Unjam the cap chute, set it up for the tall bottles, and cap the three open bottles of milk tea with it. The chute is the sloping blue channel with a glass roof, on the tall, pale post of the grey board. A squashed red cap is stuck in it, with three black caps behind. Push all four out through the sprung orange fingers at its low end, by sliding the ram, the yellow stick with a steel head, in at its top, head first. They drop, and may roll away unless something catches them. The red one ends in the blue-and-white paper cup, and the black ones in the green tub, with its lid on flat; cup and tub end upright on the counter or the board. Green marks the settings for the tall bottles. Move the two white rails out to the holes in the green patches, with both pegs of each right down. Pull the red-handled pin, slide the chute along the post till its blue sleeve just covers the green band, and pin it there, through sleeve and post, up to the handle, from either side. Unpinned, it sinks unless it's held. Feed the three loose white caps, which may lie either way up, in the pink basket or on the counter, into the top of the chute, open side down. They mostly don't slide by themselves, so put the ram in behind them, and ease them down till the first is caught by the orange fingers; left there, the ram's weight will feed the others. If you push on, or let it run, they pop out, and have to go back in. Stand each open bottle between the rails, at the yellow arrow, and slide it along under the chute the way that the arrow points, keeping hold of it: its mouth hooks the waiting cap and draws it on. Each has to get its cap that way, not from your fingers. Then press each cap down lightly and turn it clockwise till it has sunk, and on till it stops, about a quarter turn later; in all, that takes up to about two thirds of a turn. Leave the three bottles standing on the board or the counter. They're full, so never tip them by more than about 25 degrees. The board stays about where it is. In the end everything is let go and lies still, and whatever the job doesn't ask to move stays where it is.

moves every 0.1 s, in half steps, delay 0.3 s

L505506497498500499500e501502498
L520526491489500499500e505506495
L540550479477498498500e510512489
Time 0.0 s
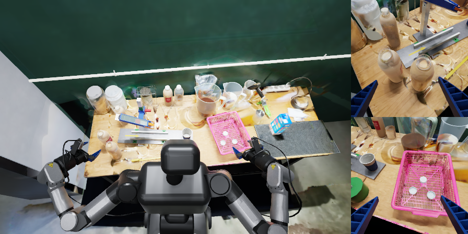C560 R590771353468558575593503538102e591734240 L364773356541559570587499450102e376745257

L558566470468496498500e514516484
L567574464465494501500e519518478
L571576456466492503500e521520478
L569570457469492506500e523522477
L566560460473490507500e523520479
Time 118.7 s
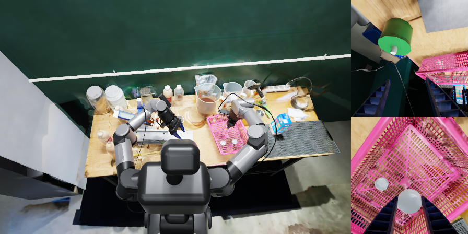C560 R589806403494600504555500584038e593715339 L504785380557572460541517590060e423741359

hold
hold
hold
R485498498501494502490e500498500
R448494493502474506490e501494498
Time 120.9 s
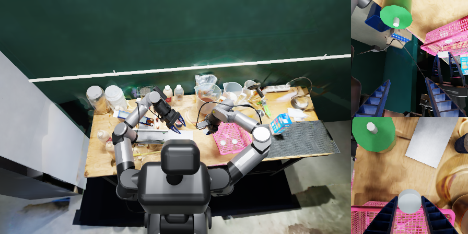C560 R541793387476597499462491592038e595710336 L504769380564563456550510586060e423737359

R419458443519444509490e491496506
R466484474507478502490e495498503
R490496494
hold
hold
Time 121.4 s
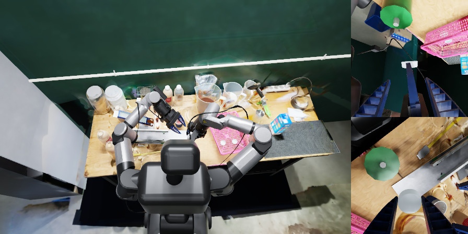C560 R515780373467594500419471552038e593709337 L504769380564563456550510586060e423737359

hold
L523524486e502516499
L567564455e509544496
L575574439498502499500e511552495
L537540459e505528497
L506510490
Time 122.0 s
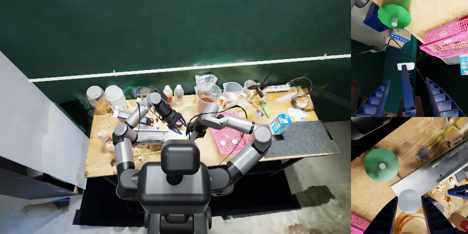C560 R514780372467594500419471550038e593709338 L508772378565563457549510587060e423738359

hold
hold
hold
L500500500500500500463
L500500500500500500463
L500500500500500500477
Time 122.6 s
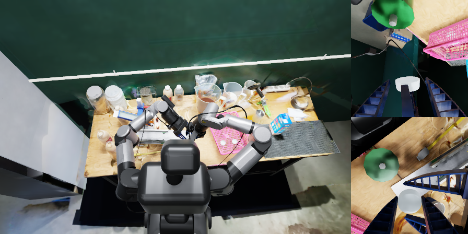C560 R514780372467594500418471550038e593709338 L515779371564562455550511586060e424744359

L500500500500500500486
L500500500500500500487
L500500500500500500486
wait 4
R500500500500500500518
R500500500500500500518
R500500500500500500513
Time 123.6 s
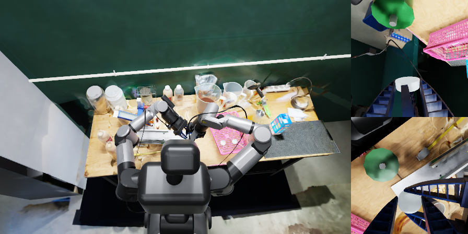C560 R514780372467594500418472550038e593709338 L515779371564562455550511586038e424744359

hold
hold
hold
hold
R502496499
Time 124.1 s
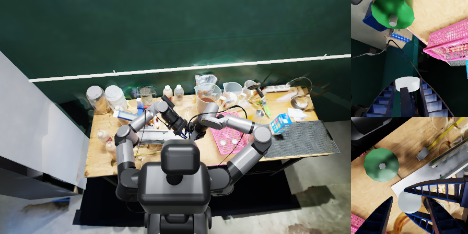C560 R514780372467594500418472550055e593709338 L515780371564562455550511586038e424744359

R502492499
R504488501
R504488501
R504490501
R502492501
R502494501
R502494501
R504492501
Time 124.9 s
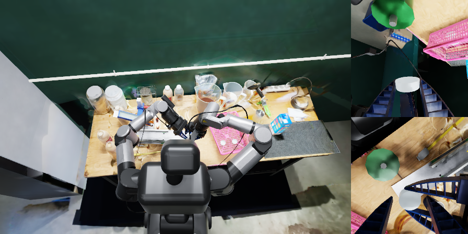C560 R515778372467594499418472551055e593708337 L515780371564562455550511586038e424744359

R504492501e502484491
R502492501e502484491
R505492503
R504492501
R504494501
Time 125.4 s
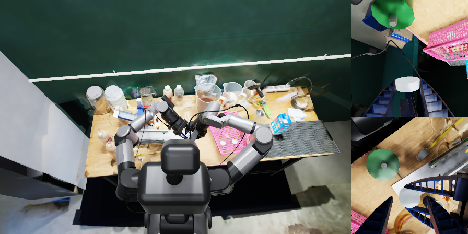C560 R515776372467594499418472550055e593706336 L515780371564562455550511586038e424744359

R502494501
R502492501
R502494499
hold
hold
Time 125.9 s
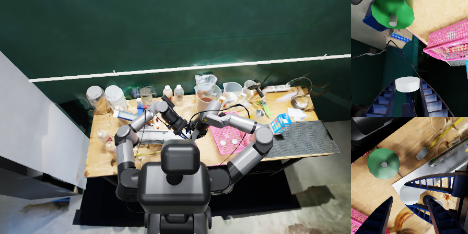C560 R516775372467594499418472551055e593705336 L515780371564562455550511586038e424744359

hold
L487496507503500503490e494490502
L454486529507498511490e480460503
L411464555513494519490e461424500
L375440574521488523490e444396492
L357412577523484523490e436384478
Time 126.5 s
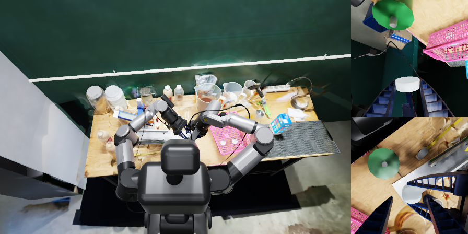C560 R516775372467594500419472551055e593705336 L513779373563564456550511586038e422741358

L352394568520480520490e437386465
L366390550518480512490e443400455
L394406530514482507490e451424457
L434440515509488504490e470456471
L474476505e489484489
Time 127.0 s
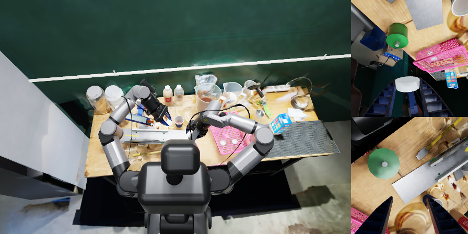C560 R516774372467594500419472551055e593705335 L480759389555580475537504593038e409717354

L496498499
hold
hold
hold
L474496511501494498490e488500493
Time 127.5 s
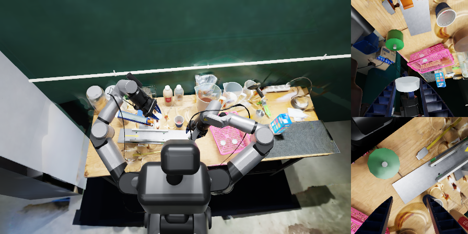C560 R516774372467594500419472550055e593705335 L469748392555582483530499595038e402708348

L409482541504478491490e460496473
L325468565508458481490e428496449
L260460563513446478490e413496428
L239460538518442481490e416498417
L268466508519448485490e429500419
L347478491514466490490e456502443
L438494494505486497490e484502477
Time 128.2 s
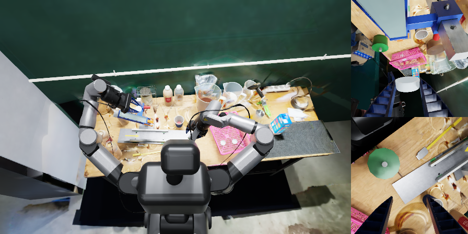C560 R516774372467594500418472550055e593705335 L430740404566574508500488599038e390707338

L489500499
hold
hold
hold
hold
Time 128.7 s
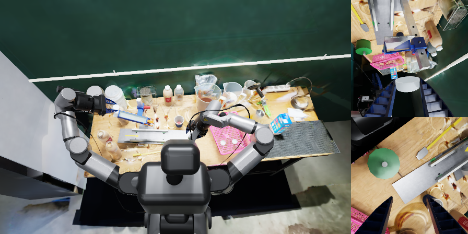C560 R516774372467594500418472550055e593705335 L404736403567569528479481596038e381707328

L485524500497498503490e498506501
L456566499491492506490e495516503
L448578497488490509490e495518503
L468544496493494506490e499510502
L492510500
hold
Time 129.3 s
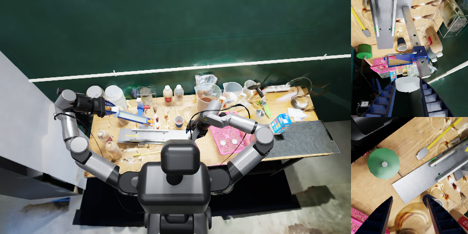C560 R516774372467594500418472550055e593705335 L399744403564572527478484596038e380708328

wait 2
L500508500
L502516499
L504522499
L508520498
L505512497498500501514
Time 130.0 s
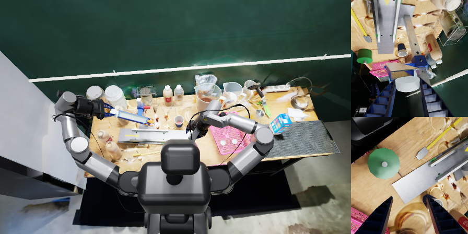C560 R516774372467594500418472550055e593705335 L397748403562573527476484596038e380710328

L499504498498500501511
L498502501500500500507
hold
hold
hold
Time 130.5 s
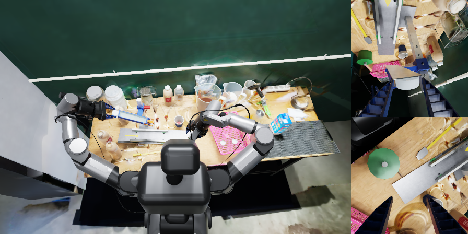C560 R516774372467594500418472550055e593705335 L398751403562573527476485596047e378710326

L496456493500500500513
L492410484500500500513
L497428495502500499507
L502476501
hold
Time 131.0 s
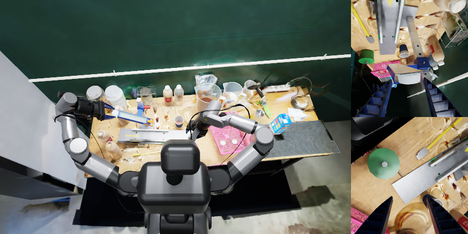C560 R516774372467594500418472550055e593705335 L397746401562574526476486596056e379709327

hold
hold
hold
R518512514496510501500e509506494
R570544546486538504500e524518481
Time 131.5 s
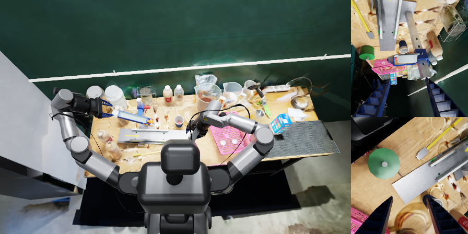C560 R516774372467594500418472550055e594706335 L397740401563573526477485596060e381707328

R648590573474572503500e542532464
R721626568468594498500e551536449
R763640534471598491500e549532442
R753624493476584486500e538522447
R678580476482556488500e522514465
R576534484492524494500e509506487
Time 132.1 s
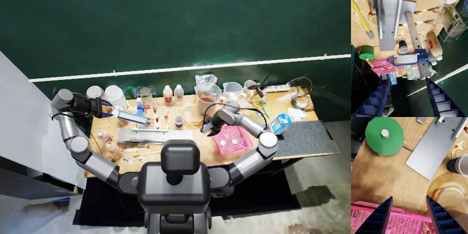C560 R549793385466594502456482588055e601710328 L397740401562573526477485596060e381707328

R515510496
hold
hold
hold
hold
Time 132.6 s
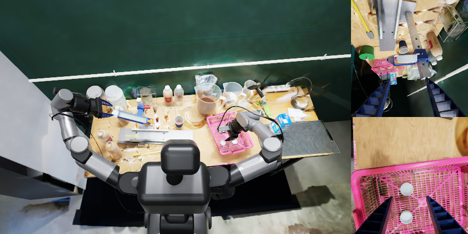C560 R578806383473596503487493599055e605714322 L397740401562573527477485596060e381707328

R503526503498500501500e495514514
R510584508492502502500e487546538
R517632502488504501500e483574552
R516620492490504501500e485568539
R510558491494502502500e494534516
R503514497
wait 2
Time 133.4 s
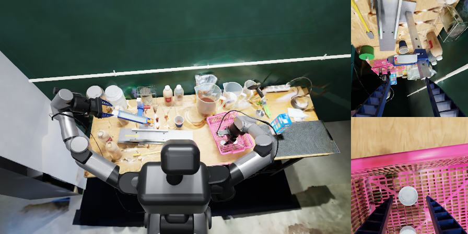C560 R581828384473596498488499599055e603724329 L397740401562573527477485596060e381707328

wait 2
R500514500e499508502
R501544498e492524510
R501552498e493528512
R502530493e495516505
R501508498
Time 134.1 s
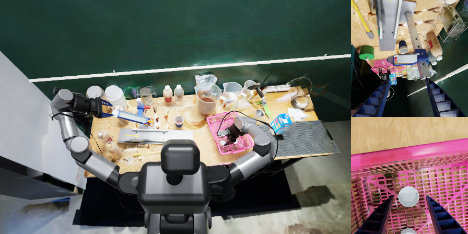C560 R581831384472596498488499599055e602726330 L397740401562573527477485596060e381707328

hold
hold
hold
R502500499500500500467
R502500499500500500467
R500500500499500498480
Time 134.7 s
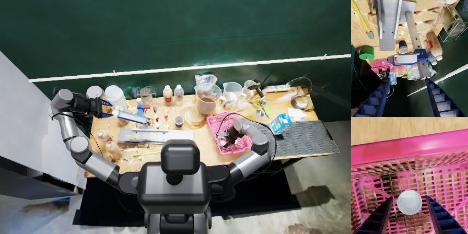C560 R581836383472596497488499599055e601729331 L397740401562573527477485596060e381707328

R500500500499500498486
R502500499500500500486
R502500499500500500486
hold
hold
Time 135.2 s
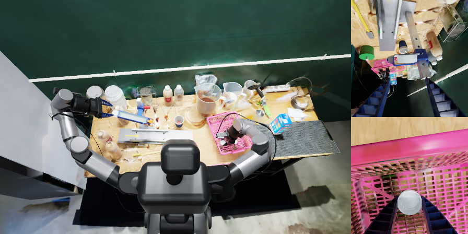C560 R581836383473596497488500599037e602729331 L397740401562573527477485596060e381707328

R501460502
R500420500
R502398508
R500398506
R500400506
R498400507
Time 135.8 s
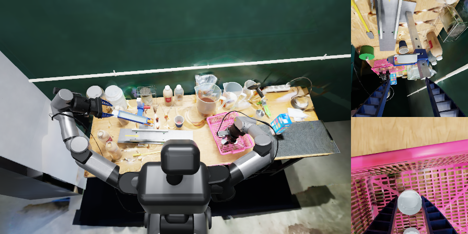C560 R581826382473596496489501599037e603724329 L397740401562573527477485596060e381707328

R498438507
R498478507
hold
hold
hold
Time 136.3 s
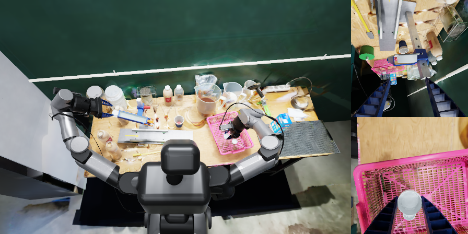C560 R581806383473596497488500599037e604716324 L397740401562573527477485596060e381707328

R472498505500500506490e498504507
R400496512496502524490e490518523
R309488513489504546490e480540542
R240468503480504563490e469560556
R206436483470504576490e462576560
R212396467462506584490e458586552
R251364458454506585490e457590540
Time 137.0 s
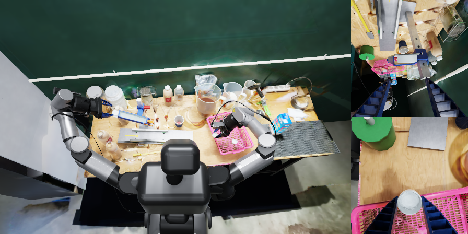C560 R554803385450587493492503600037e602721329 L397740401562573527477485596060e381707328

R310354461453504574490e458584528
R375372473461502558490e465568516
R434416486477502537490e479542508
R478468495491500515490e492518502
R496496499
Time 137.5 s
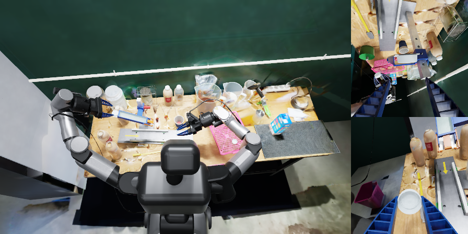C560 R491772377407527475485533593037e592740341 L397740401562573527477485596060e381707328

hold
hold
hold
hold
R489496497495502505490e498508499
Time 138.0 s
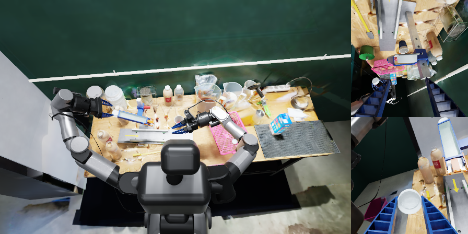C560 R486764375405515473481538591037e589746341 L397740401562573527477485596060e381707328

R462484487482502517490e484530502
R428466471466500534490e466558503
R404448467448500547490e448584499
R400434473434502555490e433600491
R407426485424502557490e422606477
R419430499418502557490e414604465
R434440515415500554490e412596455
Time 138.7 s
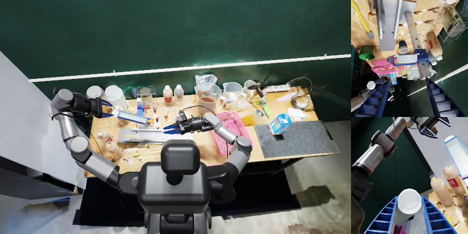C560 R470755371405480477469556577037e581758341 L397740401562573527477485596060e381707328

R448456522420498548490e412582451
R461470525430496539490e423564450
R472482520448494528490e439544458
R485490514468496519490e462524475
R495496505487500507490e485508490
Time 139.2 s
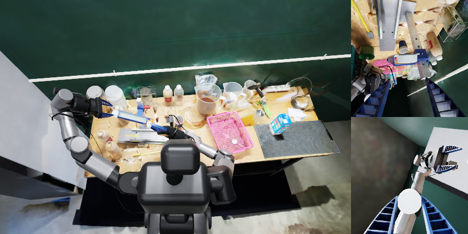C560 R452739375427433512438574526037e561781332 L397740401562573527477485596060e381707328

hold
hold
hold
hold
L508498500e499500498
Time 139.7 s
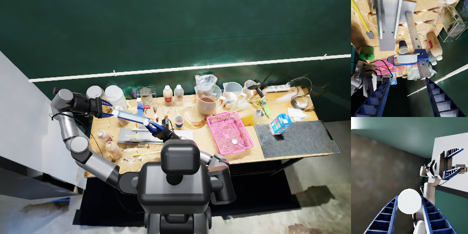C560 R449737378434429524429570511037e553786327 L397740401562573527477485596060e381707328

L530492496498504499500e499498496
L561488490493512498500e502496499
L586482481492516500500e502494499
L606474470492520502500e501492496
L611470458493520504500e498492494
L610470448494520510500e500492494
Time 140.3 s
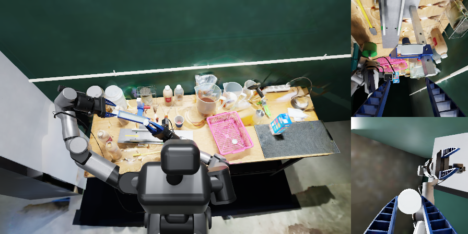C560 R449737377434429525429570511037e553786327 L405739400564574521480489597060e381706328

L603470442499520513500e500492494
L591474439502518514500e498492492
L575480439504514515500e498494492
L558486447508512514500e498494492
L541492458507508511500e498496494
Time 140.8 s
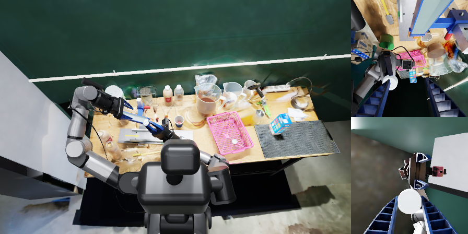C560 R449737377434429525429570511037e553786327 L433732387560580506497494600060e381704326

L522496475504504507500e499498496
L508498492e500500500
hold
hold
hold
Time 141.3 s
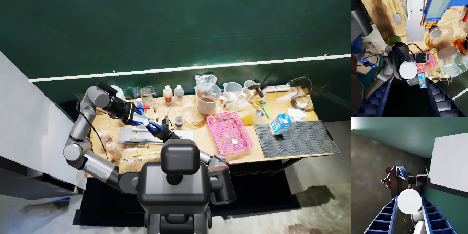C560 R449737377434429525429570511037e553786327 L444729377553585506504490599060e381703325

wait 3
L511520501e498504499
L533556506e494512500
L536566503e494514502
L516538498e496508501
L502508499
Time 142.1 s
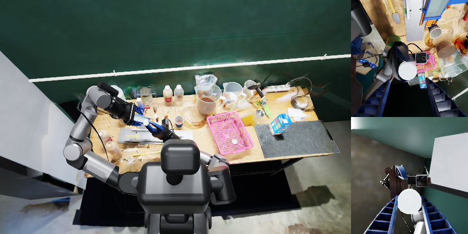C560 R449737377434429525429570511037e553786327 L446732377553585506505489599060e380704325

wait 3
L500502500
L502502499
L502502499500500500463
L500502500500500500463
L500502500500500500477
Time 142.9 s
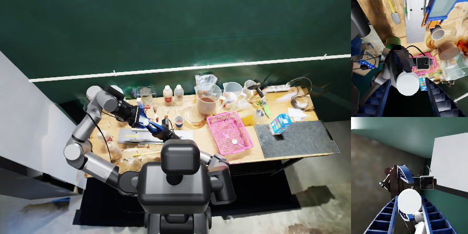C560 R449737377434429525429570511037e553786327 L450738377553585506505490599060e380705325

L500502500500500500486
L500502500500500500486
L500502500500500500486
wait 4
R500498500500500500520
R500498500500500500520
R500500500500500500513
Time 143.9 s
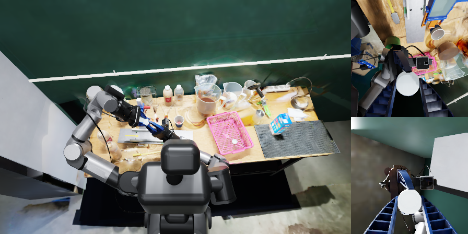C560 R449737378434429525429570511037e553786327 L450738378553585506505490599038e380705325

hold
hold
hold
hold
L498494499
